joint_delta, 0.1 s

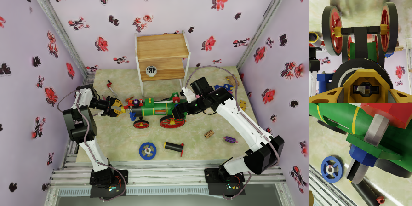R joints 30 85 85 -65 -21 9, 264 -83 231, 16 52 -84, 47 -79 -40, 93. L joints 13 113 87 -83 57 -62, 340 248 144, 3 -85 -52, 100 -1 6, 39. Camera -129 44 961, 53 1 -85, -1 -100 -2

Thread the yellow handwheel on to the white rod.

L497496500457515497461
